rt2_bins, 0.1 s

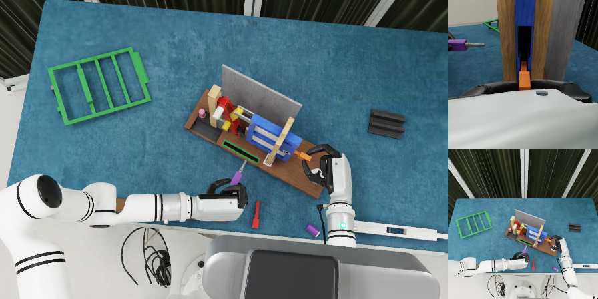R 411 -157 142, 39 88 -26, 92 -40 2, 11, tips -9 85 129, -7 120 136, -15 90 84, -33 89 79, -52 94 76. L 336 4 135, 79 -29 -54, -35 -94 -1, 16, tips -7 73 133, -5 114 140, 6 84 87, 23 85 82, 42 91 79. Camera 202 15 1118, 21 2 -98, 10 -99 0

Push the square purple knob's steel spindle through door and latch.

0 128 128 128 128 128 128 255 128 128 128 128 128 128 128 128 128 128 128 128 128 128 128 131 118 128 128 131 129 255 128 128 128 128 128 128 128 128 128 128 128 128 128 128 128
